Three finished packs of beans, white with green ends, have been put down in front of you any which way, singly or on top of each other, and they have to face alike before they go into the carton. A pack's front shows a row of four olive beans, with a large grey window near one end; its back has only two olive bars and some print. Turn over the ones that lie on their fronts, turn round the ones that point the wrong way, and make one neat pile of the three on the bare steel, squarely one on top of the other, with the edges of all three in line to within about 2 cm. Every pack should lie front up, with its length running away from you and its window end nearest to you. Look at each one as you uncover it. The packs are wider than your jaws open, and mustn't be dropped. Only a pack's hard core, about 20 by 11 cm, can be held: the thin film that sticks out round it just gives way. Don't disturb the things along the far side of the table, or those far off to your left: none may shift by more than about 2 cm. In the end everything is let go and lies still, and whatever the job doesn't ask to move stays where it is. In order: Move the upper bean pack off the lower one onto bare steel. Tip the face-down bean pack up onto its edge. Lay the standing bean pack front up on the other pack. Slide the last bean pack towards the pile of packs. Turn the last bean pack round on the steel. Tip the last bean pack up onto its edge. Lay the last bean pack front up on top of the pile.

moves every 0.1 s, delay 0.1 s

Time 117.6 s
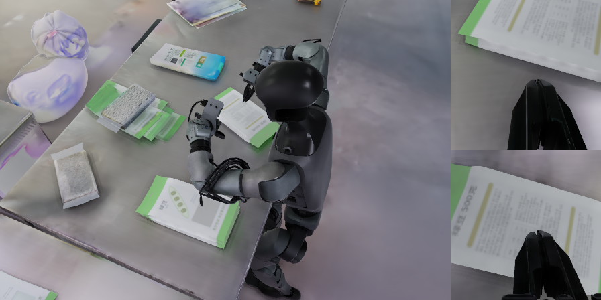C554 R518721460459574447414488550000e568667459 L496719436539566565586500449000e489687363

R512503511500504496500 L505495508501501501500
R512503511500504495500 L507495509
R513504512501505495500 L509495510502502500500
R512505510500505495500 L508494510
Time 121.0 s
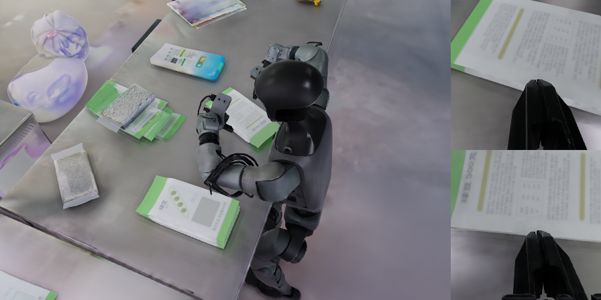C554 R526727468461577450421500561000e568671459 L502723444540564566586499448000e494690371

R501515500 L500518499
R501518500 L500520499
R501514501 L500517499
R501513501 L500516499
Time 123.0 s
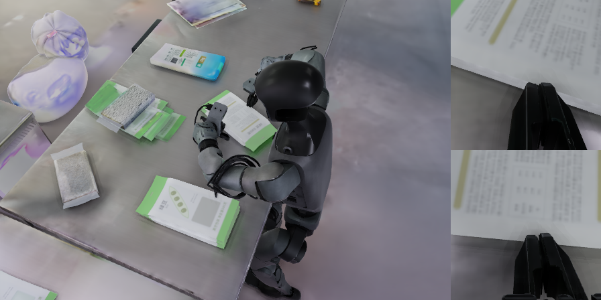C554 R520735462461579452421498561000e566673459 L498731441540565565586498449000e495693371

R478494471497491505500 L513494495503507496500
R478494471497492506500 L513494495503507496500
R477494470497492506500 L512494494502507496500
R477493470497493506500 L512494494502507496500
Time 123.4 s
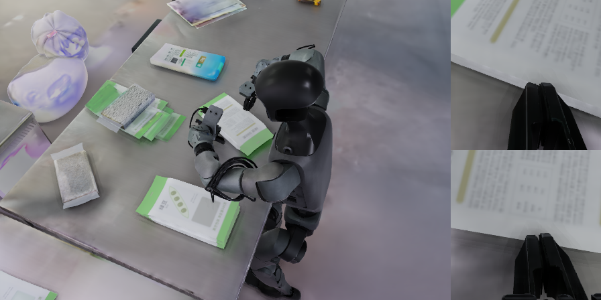C554 R517735457464579451419499558000e565672460 L494731438539566564586498449000e493693368

R480493474497493506500 L515494497503507496500e501506496
R481493473497493506500 L515494497503506496500e501506495
R479492471497493507500 L514494496503506496500
R478492467497493507500 L512495494502506497500
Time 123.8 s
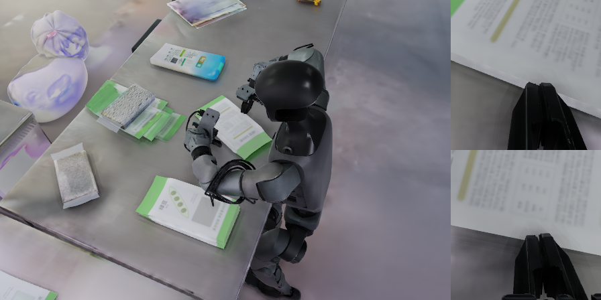C554 R515735453466580451418500557000e565671460 L492732434539566563586498449000e492693365

R479492467497493507500 L512495494502507497500
R480491470497493507500 L514495495503507496500
R481491470497493507500 L515495495503507496500
R481491469498493507500 L515495494503507496500
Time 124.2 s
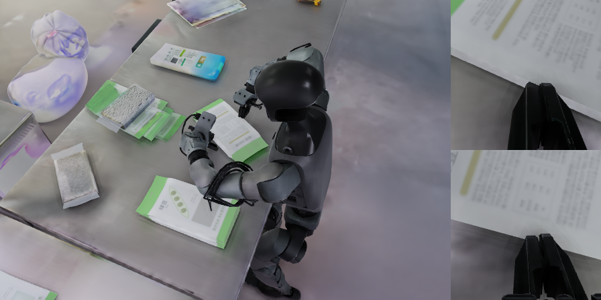C554 R513735448467581451417500556000e564671460 L489732430539567563586498449000e491693361

R481490467498493507500 L514495493502507496500
R481490467498493507500 L514495493502507496500
R482490469498493507500 L515495495502506496500
R482490469498493507500 L516496495502506496500
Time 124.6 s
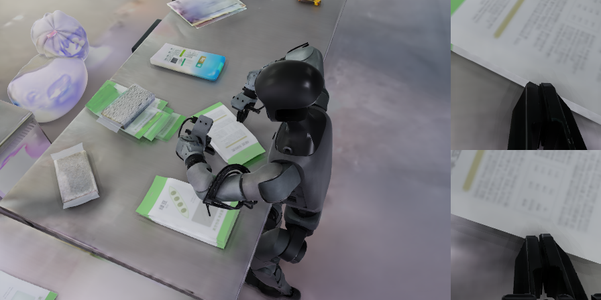C554 R511736443469582451416500554000e563670460 L487731426539568562586498449000e490693358

R482490468498493507500 L515496494502506496500
R482490466498493507500 L515496492502507495500
R483490465497493507500 L515496492502507495500
R484490467497493507500 L516497493502507495500
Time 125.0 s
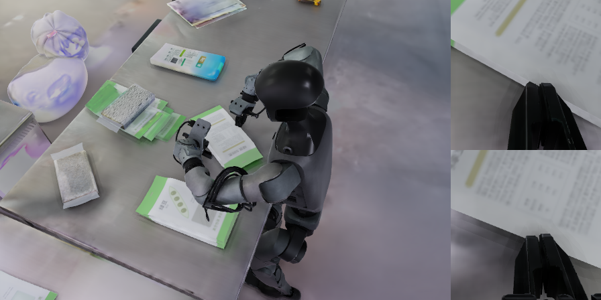C554 R510736437470583452415500553000e562670460 L485731421538570561586498449000e489692354

R484490468498492507500 L516497493502506495500
R484490467498491508500 L516497493502506495500
R483490466498491508500 L515497492502506495500
R484490467498491508500 L515497492502506495500
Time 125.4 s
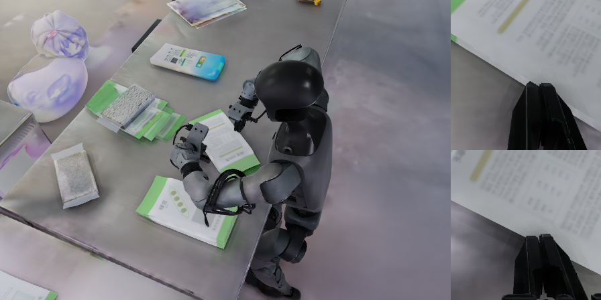C554 R509736431473583452413500550000e561671460 L483732417538570560586498449000e488692351

R484490469499491508500 L516497493502507495500
R485489469499491508500e491511499 L517497493502507495500
R484489469499491508500e490512499 L517497492502507495500
R483489469499491508500 L516498492502507495500
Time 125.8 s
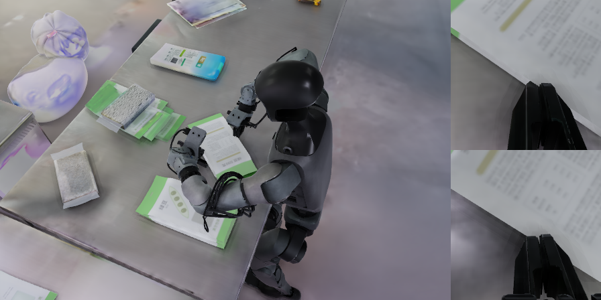C554 R509736425475584451411501546000e558673460 L481732412537571560586498449000e488691347

R483488470500491508500 L516498492502507495500
R483488472500492509500 L517498493502507495500
R483489472500494509500 L516498492501506495500e504507493
R483489472500495509500 L514499491501506495500e504507493
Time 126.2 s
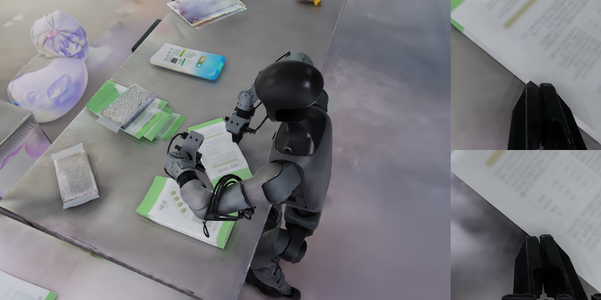C554 R509737419479585451409501542000e555676459 L480732408536572559586498449000e488691344

R484489472500496509500 L512499490500506496500
R485489474499496508500 L513499491500506496500
R491490481498496506500 L509500495501505497500
R496492487498497505500 L505500497501503498500
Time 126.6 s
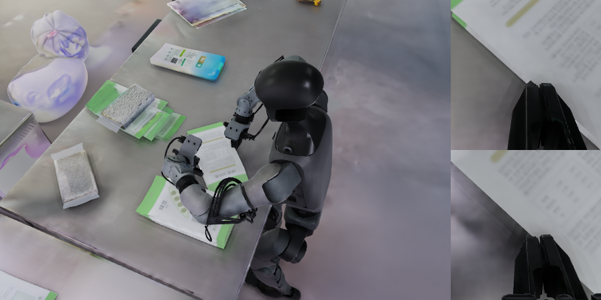C554 R508737414479586452409500540000e553678459 L478731404536573558586498449000e489691342

R499493491498497504500 L502501498501502498500
R501495492498497502500 L498501498500500499500
R502476493498497502500 L497482498
R503457494499497501500 L495462497499499500500
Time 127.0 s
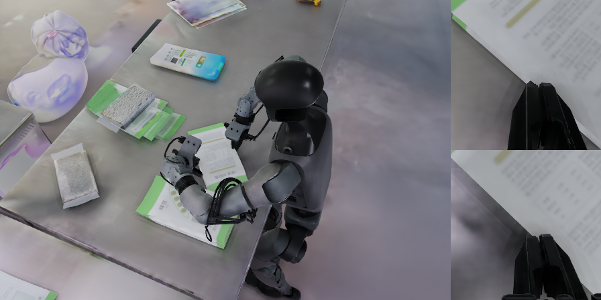C554 R508735413478585452409500540000e553676459 L478730404537573558585498447000e488690341

R502463494499497501500 L499468498
R502482491498497501500 L503487498
R501495493 L503500498
R500497495 L501500498
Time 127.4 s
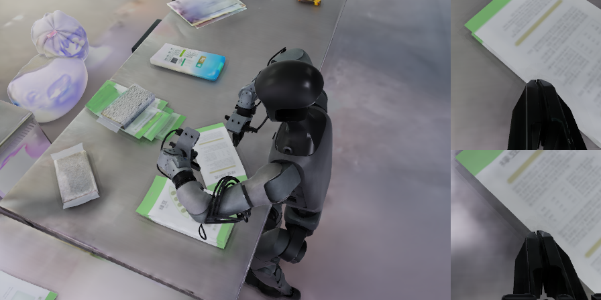C554 R509726413479585451408500540000e554672460 L477722404537573557585499447000e487686340

R499497496 L500501498
R499497496 L500501498
R499497497
R499498498
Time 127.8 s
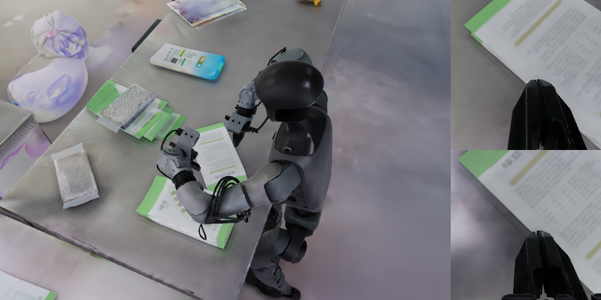C554 R509725412479584450408500538000e554671460 L477722404537573558585498447000e487686340

hold
hold
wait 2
R495500504 L493500500498493501500
R491499508 L487499501497486501500
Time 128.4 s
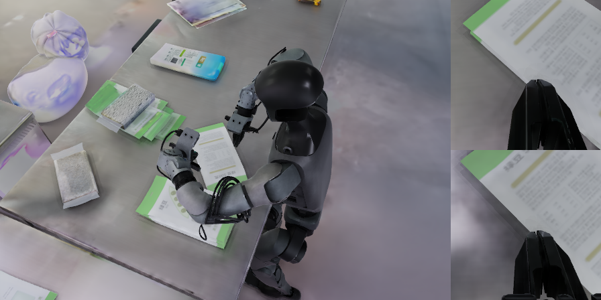C554 R509725412479584450407499538000e554671460 L477722403536573558586497450000e487686340

R492500508 L490498501497488501500
R492500509 L490497502497488502500
R491500509 L486497502497486502500
R491500509 L489497502498489502500
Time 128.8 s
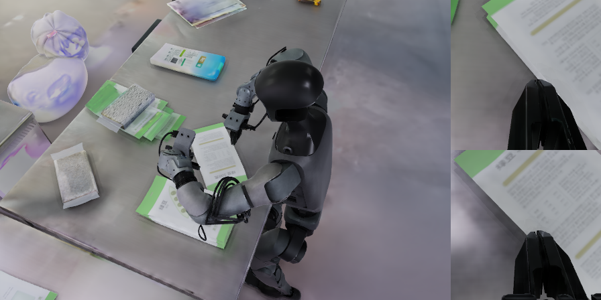C554 R506725415479584450407499538000e553671460 L473722403526576559594496465000e487685339

R491500509500499500500 L493497500497491502500
R490500510 L497496498496491502500
R487500513 L498496497495490502500
R489499512 L499496497496492502500
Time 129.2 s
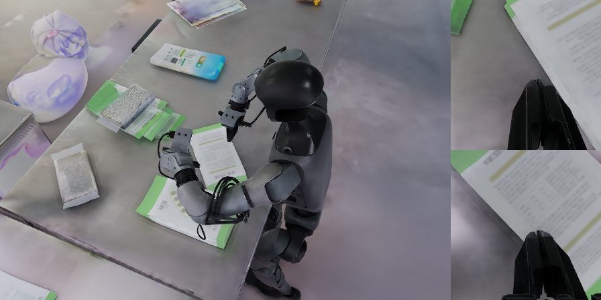C554 R503725418480584449407499537000e552672460 L472722403517579558597495478000e487685339

R489499512 L502496496496495502500
R488499512501499500500 L506496494496496503500
R487499512 L509496492496497503500
R486499514 L510496492496497502500
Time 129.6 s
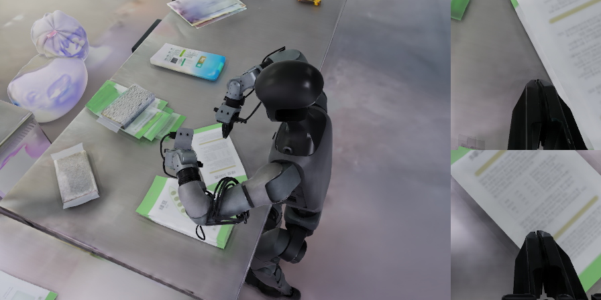C554 R499724421480584449407499536000e550672459 L474721401512583555599496484000e487684338

R487499514 L511498491495497501500
R487499514 L511499491495497501500
R489499512 L508500492496498501500
R490498510500499500500 L509500493496500501500
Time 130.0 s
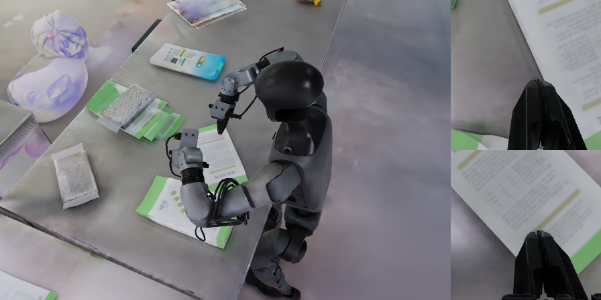C554 R495724425480584449407500535000e548673459 L477720398510586551599496488000e487683336

R491498509 L511499492496501501500
R490498510 L514499491496502502500
R490498510 L514499491497503502500
R490498510 L515500491497503501500
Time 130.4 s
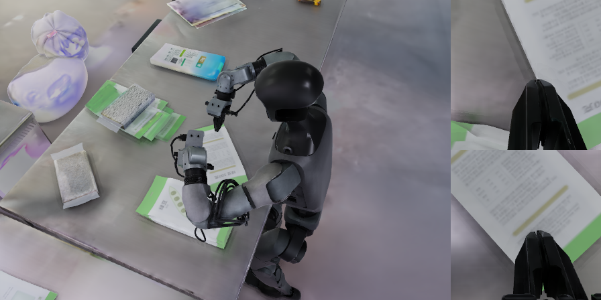C554 R492724428481584448406500534000e545674458 L482720395510588546599496486000e488683335

R490498510 L514499491497502501500
R490498510 L514499491496502501500
R492498508 L510500493497502501500
R493498507 L511500493498503501500
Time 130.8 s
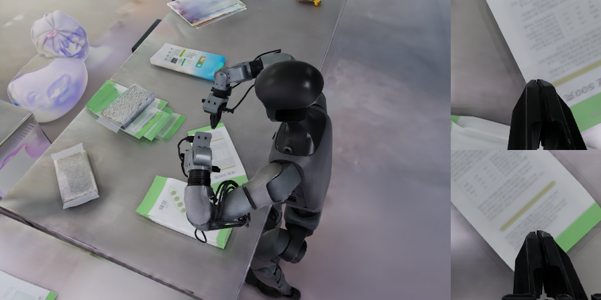C554 R490724431481584448406500534000e543674457 L486719392511590543599496484000e488683334

R494498506501499501500 L512500493498504501500
R493498506 L515500492498505502500
R493498506 L515501492498505502500
R493498506 L515501491498505501500e500489494
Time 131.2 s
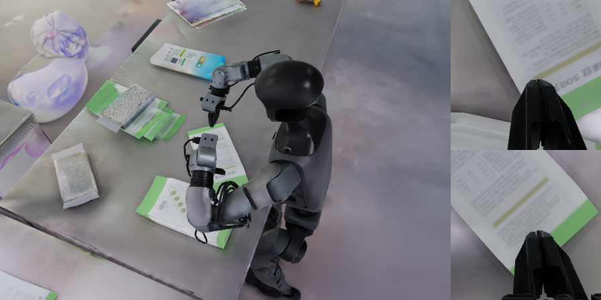C554 R488724432482584449406500533000e542675457 L491719390512591540598497479000e489682333

R493497506 L514500492498505501500e499486494
R494497505 L515501493498506500500
R495497505 L515503496498505499500
R495498504 L510501496498504501500
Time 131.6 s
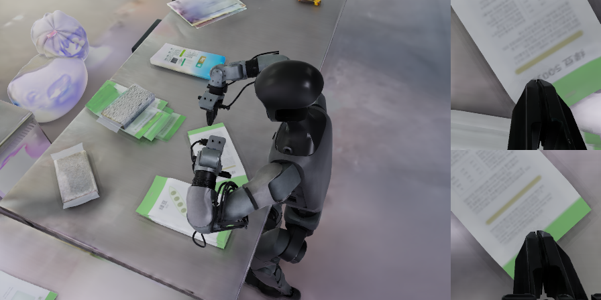C554 R487724434481584449406500533000e541675456 L496719387514592538596497473000e489679331

R495498503 L510501496498504501500
R495498503 L509500496499504501500e500490497
R495497503 L509500496500504501500e500488496
R496497503 L509501496499504500500
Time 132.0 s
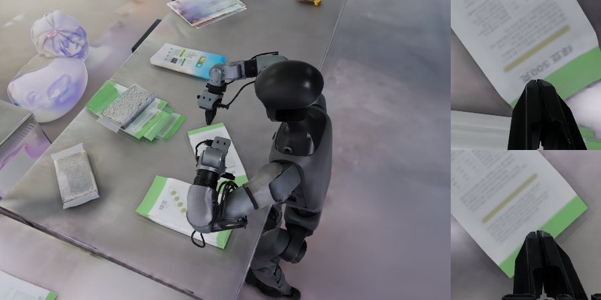C554 R486724435481584449406500533000e540675456 L498718386513592536595498470000e489678331

R496498503 L510503497499504499500
R496498503 L507502497
R496498502 L507501497499502500500
R496497502 L506501497
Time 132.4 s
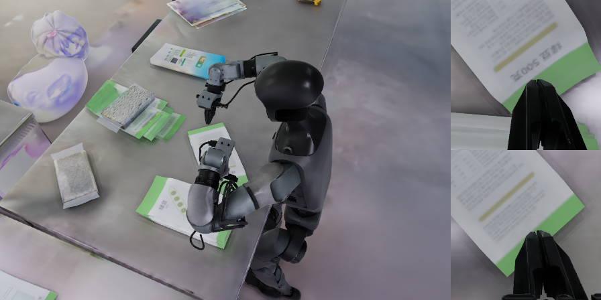C554 R485724435481584449406500534000e539675455 L501718385515592535594497466000e489676330

R497497502 L506501497499502500500e500493500
R497497502 L505501498e500492499
R496498502 L506502498499503500500
R496498502 L507503497499503499500
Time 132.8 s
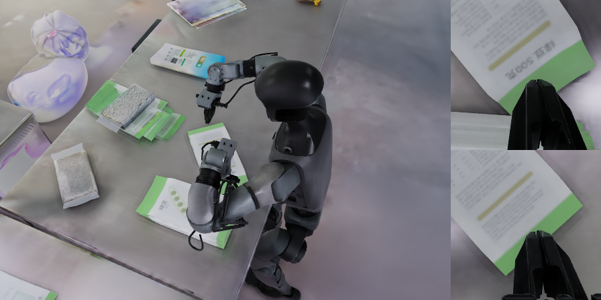C554 R485724436481584449406500534000e539675455 L503718384516593534593497465000e489674329

R496498502 L505502498
R497497502 L505501497499502500500
R496497502 L505501497
R496497502 L506501497499502501500
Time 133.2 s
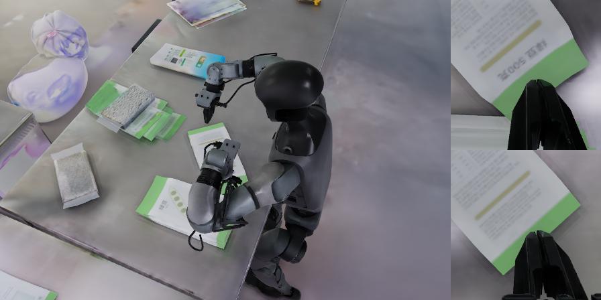C554 R484724436481584449406500533000e538675455 L504718383517593533593496462000e489674329

R497497502 L504502498
R498498501 L502501499
R498498501 Le500495501
R498498501e497494499
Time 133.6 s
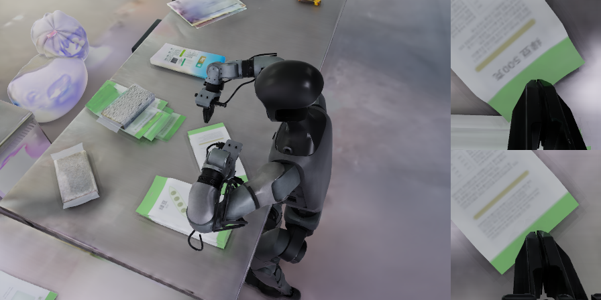C554 R484724436481584449406500533000e538675455 L505718383516593533592497461000e489674329

R498498501e497494499 L501502499
R499498500 L502503499
hold
hold
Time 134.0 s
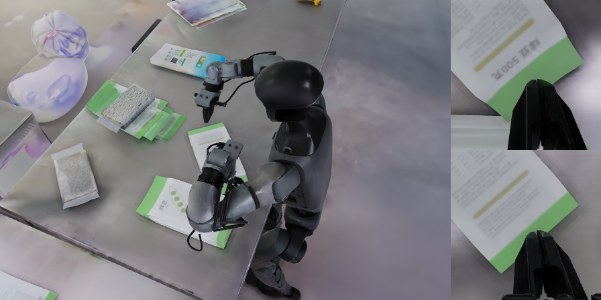C554 R484723437482584449406499533000e537674455 L505718382517593532592497461000e489673329

hold
hold
hold
hold
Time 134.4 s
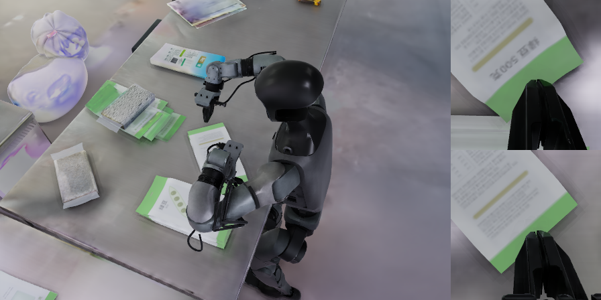C554 R484723437481584449406499533000e537674455 L506719382517593532592497461000e489673329

R499506500 L499506500
R498512500 L499512500
R498516500 L498516500
R499519501 L498516500
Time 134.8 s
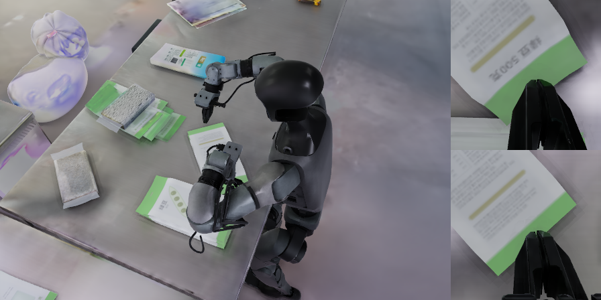C554 R483725436481583448406499534000e536676454 L505722382517593532592497461000e489675329

R500520502 L498517500
R500520501 L498517500
R500517501 L498515500
R501517501 L498514500
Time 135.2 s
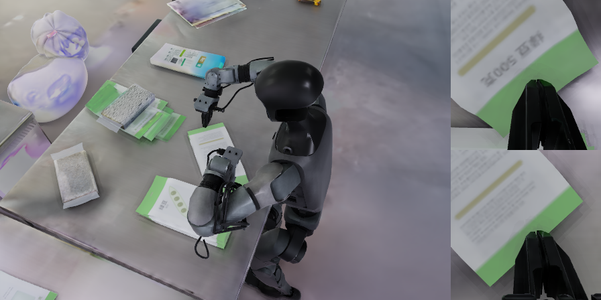C554 R482731436480583448406499534000e535679452 L505727383517593532592497461000e490678329

R502517501 L499514500
R504513497500498498500 L498509504
R505507492500497498500 L496503507501500501500
R506504488499496498500 L494499510502500502500
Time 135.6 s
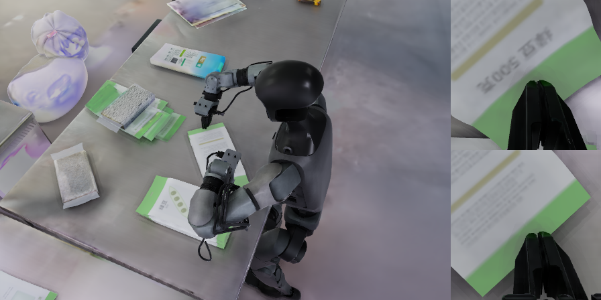C554 R482734436480583448406499534000e534681451 L505731384517593533592497461000e490680330

R507504484498496498500 L492497512503500503500
R506504485498497498500 L491497514504500503500
R506503485498497499500 L491496514504499503500
R512502487497496499500 L486496511503499504500
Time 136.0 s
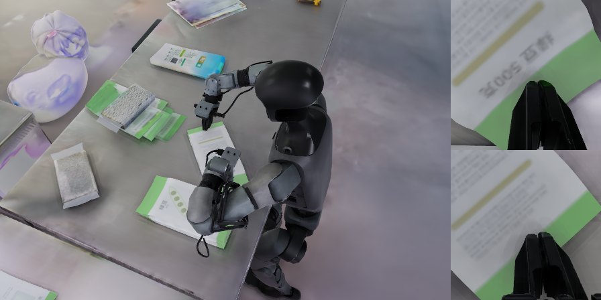C554 R482735435480583449406498534000e535680452 L504731386518593532591497460000e489681332

R518502488496495498500 L481495509502499504500
R516502486496494498500 L481495508502499505500
R516502484496494498500 L479496508502499505500
R518502483495493499500 L478496508501499504500
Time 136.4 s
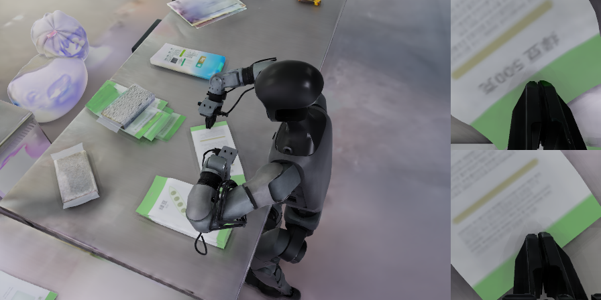C554 R486734437479584450406497535000e539679455 L501731386518594529591495460000e488680333

R521501483495493499500 L475496508501499504500
R519500482494493499500 L478496509502499504500
R519500481495493499500 L481495511502501503500
R518499480495493500500 L481495513502501502500
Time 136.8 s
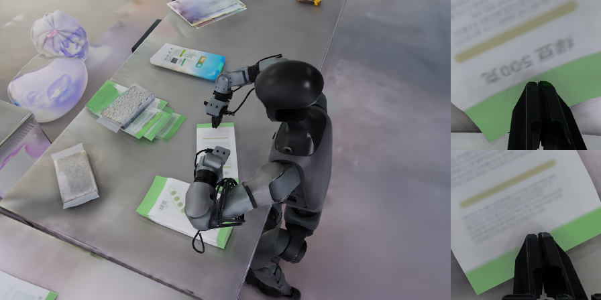C554 R492735437480584449406498534000e544678457 L495731385516595525592495462000e487678334

R519499480495494500500 L481495514502501502500
R517499479495494501500 L484495514503501502500
R516499478495494501500 L485495515504502501500
R516498477495494501500 L486496517504502500500
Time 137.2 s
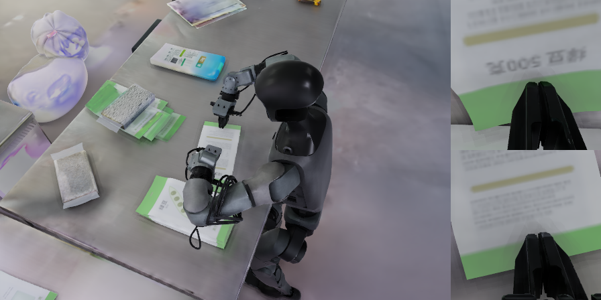C554 R498735437481584450405498532000e549676459 L489731386515596523593494464000e486677336

R516498477495494501500 L485496519504502499500
R514498477495494501500 L488495518504502499500
R513498475495495502500 L490495519504503499500
R513498474496495501500 L490495521504503500500
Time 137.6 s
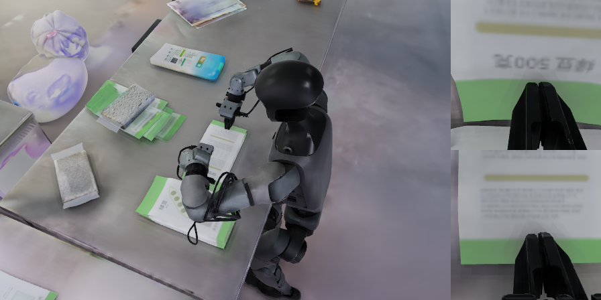C554 R503735436480585451405497532000e554674460 L483732388516596522593492465000e486677339

R514498472496494501500 L489495523505503500500
R512497471495493501500 L491495522505503499500
R511497470495493502500 L494495523505503498500
R510497470496494502500 L496495525504504498500
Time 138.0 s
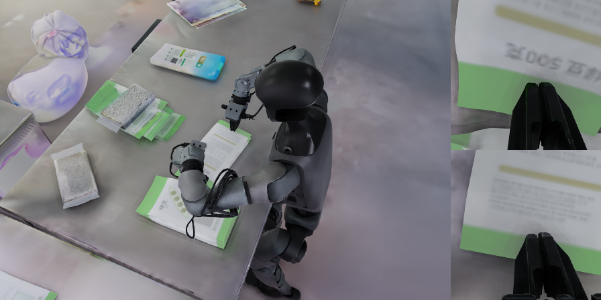C554 R508735433482586452405498531000e557672460 L477732392515596522594493468000e485677343

R509497469497494502500 L498495527504504498500
R507497470497494503500 L501495526505505497500
R505497470497494503500 L503495527505505497500
R504496470497494503500 L506495529505506496500
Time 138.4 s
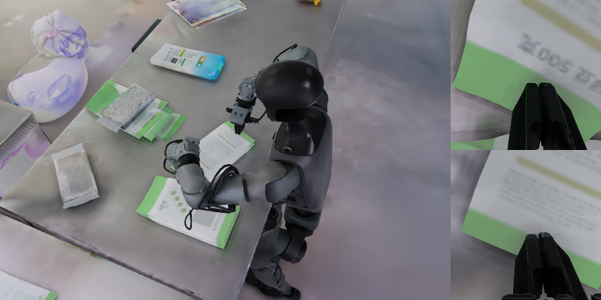C554 R512735430484588455405498531000e559670460 L472733395512597522595494471000e484678348

R503496470498494504500 L507495530505506495500
R501496471498495504500e500507500 L510495529505507494500
R499496472498495505500e498508500 L512495529504507494500
R495495475500495506500 L514496530504507494500
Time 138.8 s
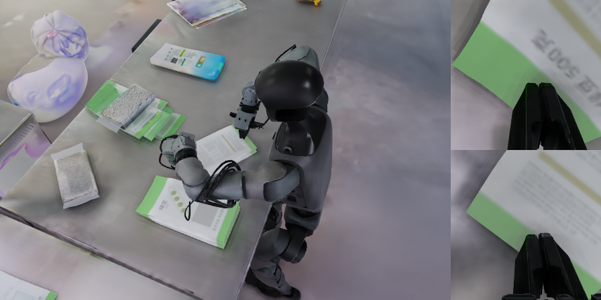C554 R516736425487589456405501530000e559670460 L468733401511597522596496472000e485678354

R494495475501495507500 L515496530504507494500
R492495476501496507500 L516496528503507493500
R491495477501497507500 L518497528503507493500
R490496478501497507500 L518497529503507493500
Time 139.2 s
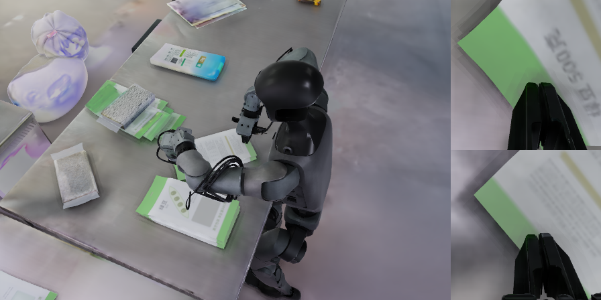C554 R518736420489591459404501528000e557672460 L465733406509597523596497473000e486678360

R490496478501498507500 L519498529502507493500
R489496484500498508500 L521498523502507492500
R493497490500499506500 L517498514501506493500
R496498496500499505500 L511498507501505495500
